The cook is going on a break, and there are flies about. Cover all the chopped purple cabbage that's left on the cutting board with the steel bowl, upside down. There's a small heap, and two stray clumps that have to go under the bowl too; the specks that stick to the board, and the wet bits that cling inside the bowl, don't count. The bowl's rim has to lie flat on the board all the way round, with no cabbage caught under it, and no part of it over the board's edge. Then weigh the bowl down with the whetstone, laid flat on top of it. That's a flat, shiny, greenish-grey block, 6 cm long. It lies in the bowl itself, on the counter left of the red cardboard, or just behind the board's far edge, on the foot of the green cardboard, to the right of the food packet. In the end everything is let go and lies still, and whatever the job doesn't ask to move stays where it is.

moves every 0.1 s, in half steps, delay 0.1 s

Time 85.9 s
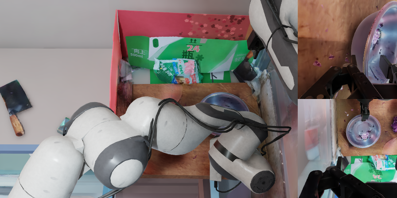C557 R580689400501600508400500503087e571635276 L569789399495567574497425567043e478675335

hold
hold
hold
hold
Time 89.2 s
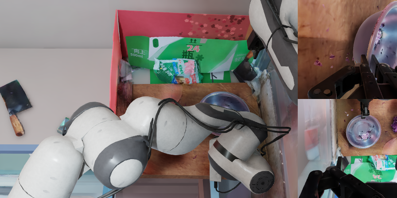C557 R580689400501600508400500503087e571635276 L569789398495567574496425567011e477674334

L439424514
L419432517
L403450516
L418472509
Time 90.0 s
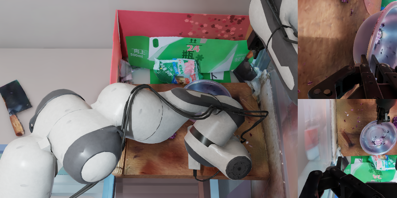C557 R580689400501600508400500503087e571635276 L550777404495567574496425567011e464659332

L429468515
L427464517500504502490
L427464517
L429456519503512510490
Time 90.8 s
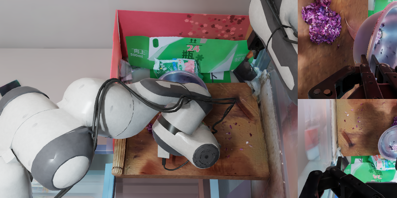C557 R580689400501600508400500503087e571635276 L528768408493566575507425566011e452647324

L490440507507540542490
L493442508507540544490
L491444509507540544490
L491446511507540546490
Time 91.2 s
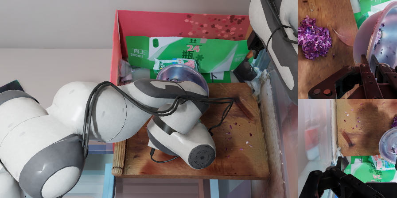C557 R580689400501600508400500503087e571635276 L526761408493562578533428561011e449643319

L493448510507540546490
L493450512505540546490
L495452512505540546490
L495456512507538546490
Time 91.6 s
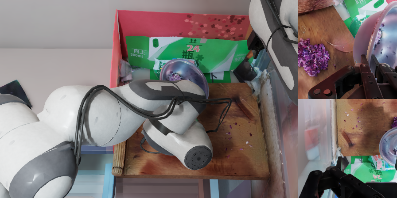C557 R580689400501600508400500503087e571635276 L523755409494559580558436551011e447641315

L497458512507538548490
L497462510507538548490
L499464510507538548490
L497466512507536550490
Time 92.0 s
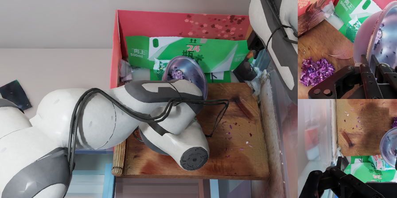C557 R580689400501600508400500503087e571635276 L521750409495556583578450539011e445639312

L499468512507536550490
L499470512509534550490
L499472512509534550490
L499474512509534552490
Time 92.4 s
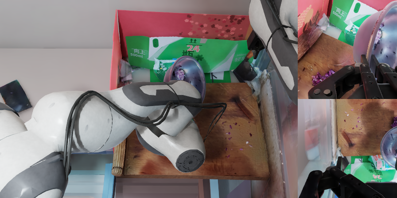C557 R580689400501600508400500503087e571635276 L520748409496553585592469524011e444638309

L497474512511532551490
L497474514511532551490
L497476514511530551490
L499478514511530553490
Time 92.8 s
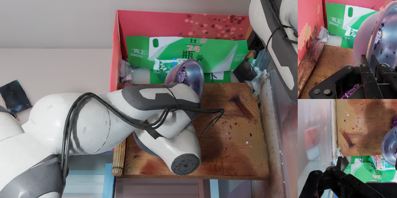C557 R580689400501600508400500503087e571635276 L519747410498550586599491508011e443638308

L499478514513530553490
L501480514513528553490
L501482512513528553490
L501482512514528555490
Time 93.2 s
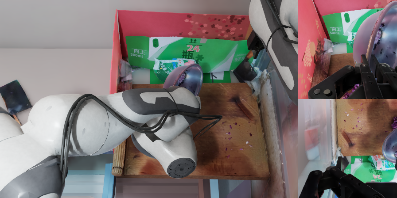C557 R580689400501600508400500503087e571635276 L517747410498547588599515494011e443637308

L503484512514528555490
L505486512514528555490
L505488512514526555490
L507494512514526555490
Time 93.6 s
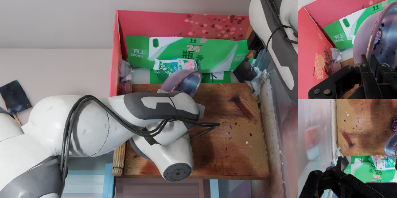C557 R580689400501600508400500503087e571635276 L515747410499543590590539482011e443637308

L507498512514526555490
L509504513514524555490
L509510513514524555490
L511514515514524555490
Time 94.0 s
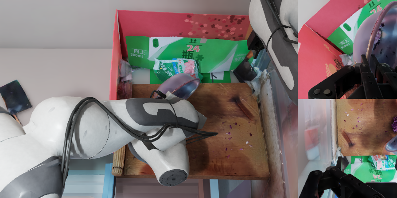C557 R580689400501600508400500503087e571635276 L513748410499539592575561474011e444638308

L513520515514524555490
L513522515514522555490
L513526515514522557490
L513528515514522557490
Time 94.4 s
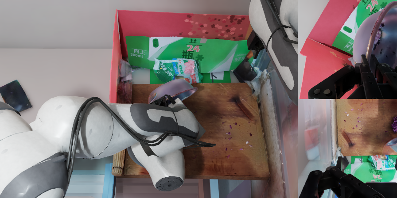C557 R580689400501600508400500503087e571635276 L512751411500535594554579470011e445639310

L515530515514520557490
L517520515513514541490
L517520515512514537490
L519516515512514535490
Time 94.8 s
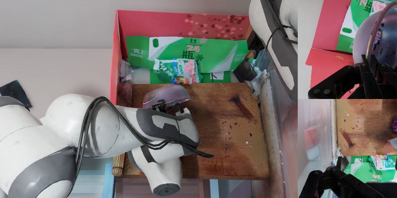C557 R580689400501600508400500503087e571635276 L511756411500532595531590470011e448641314

L517516515510514535490
L519510515510510527490
L519508515510510527490
L519508515510510527490
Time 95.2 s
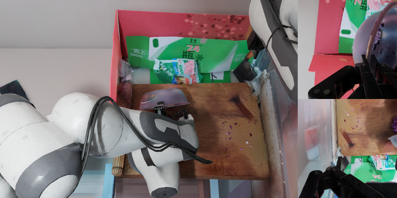C557 R580689400501600508400500503087e571635276 L510759411501530595517594470011e449642316

L519510515512512529490
L517512515512512529490
L519510513510510523490
L519504511507506516490
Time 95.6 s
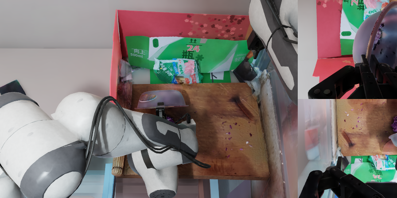C557 R580689400501600508400500503087e571635276 L510761411502528596505596472011e450643318

L521498513507504510490
L521494513508504507490
L521492513508504507490
L521492513508502505490
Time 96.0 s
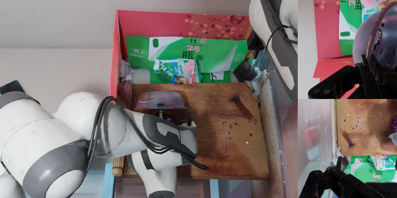C557 R580689400501600508400500503087e571635276 L510762411503528596502596472011e451644319

L519496511506502504490
L517500511
L511502509
L505502508
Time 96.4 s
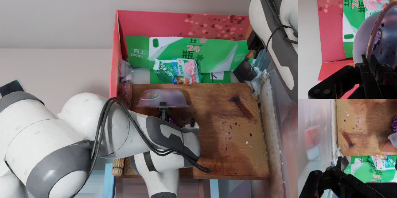C557 R580689400501600508400500503087e571635276 L512761412503525597499597475011e452644319

L500502504
hold
hold
hold
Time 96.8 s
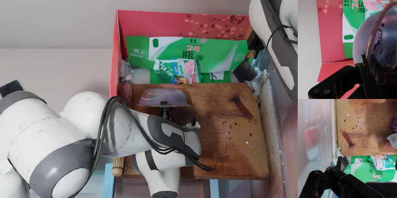C557 R580689400501600508400500503087e571635276 L513762413503525597499597475011e453645320

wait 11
L498508496
L498518496
L498522496
L500526498
L500522500
L502518500
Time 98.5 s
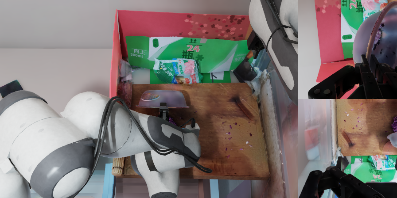C557 R580689400501600508400500503087e571635276 L512763413503525597498597475011e453645320

L502514498498498498514
L504510494498498496508
L503512486494498496516
L503518480492498497507
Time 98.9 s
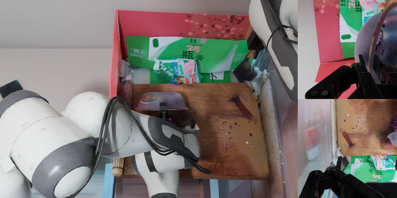C557 R580689400501600508400500503087e571635276 L512764412503525597498597475020e454646321

L500524472488498497517
L496530466484498497510
L494536464480496497520
L494538464478496497512
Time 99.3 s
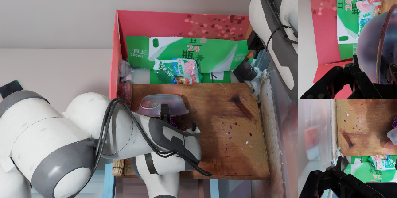C557 R580689400501600508400500503087e571635276 L513766410504528596497596472039e454646321

L492542466478496497523
L492544468476496500513
L492550472476494500526
L493554478476494500516
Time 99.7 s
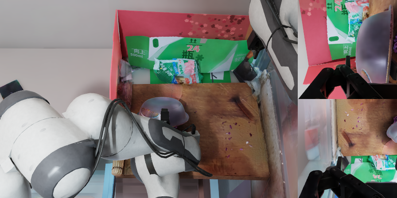C557 R580689400501600508400500503087e571635276 L513771406505535593498594465061e454646320

L493560484476496500525
L493568490474496502517
L494576492474496502509
L496576494476494502500
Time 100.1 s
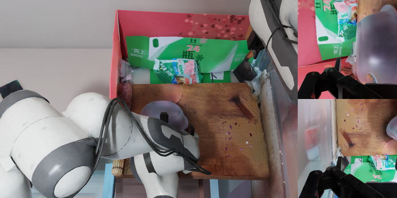C557 R580689400501600508400500503087e571635276 L512776403505542590498591458088e454646321

L500568496480496501500
L502562500482496501500
L504556500482496501500
L504552504484496501500
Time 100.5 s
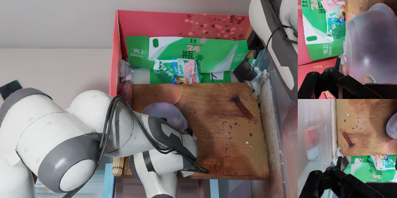C557 R580689400501600508400500503087e571635276 L512783401504548588497588452088e455648324

L502548504484496501500
L502546504486496501500
L502544504488496501500
L502542504488496501500
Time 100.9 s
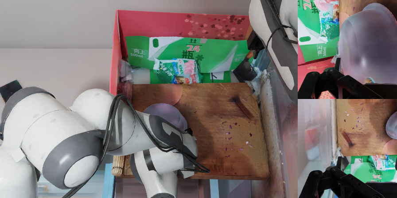C557 R580689400501600508400500503087e571635276 L512787401504551586498586449088e456650326

L502538504490496501500
L502532506490496501500
L502526506492496501500
L502524506492496499500
